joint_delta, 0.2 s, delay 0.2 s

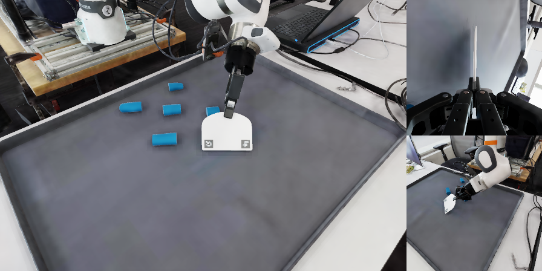R joints 11 34 7 -120 -91 124 49, 604 16 62, 46 -69 -56, 45 -36 82, 3. Camera 926 -347 478, -53 46 -71, 65 76 1

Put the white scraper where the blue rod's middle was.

R509529495521476481537497
